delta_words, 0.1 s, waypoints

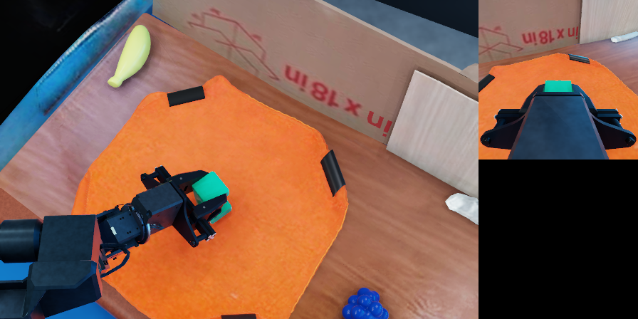R -37 788 369, 72 41 55, 60 2 -80, 30. Camera 843, 0 89 46, 100 0 0

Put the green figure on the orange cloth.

R left 2 down 1 away 1 tipaway 1 ccw 1 close 30
